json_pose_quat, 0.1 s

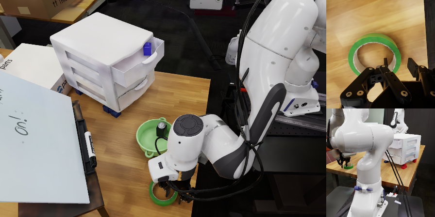R 481 416 24, 6 12 -99, -86 50 0, 45. Camera 516 707 789, 1 -67 -74, -100 -1 0
{"arm": {"position": [0.481, 0.416, 0.024], "rotation": [0.057, -0.497, 0.865, 0.035], "gripper": 0.045}}

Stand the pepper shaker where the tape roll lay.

{"arm": {"position": [0.480, 0.408, 0.067], "rotation": [0.031, -0.504, 0.863, 0.017]}}
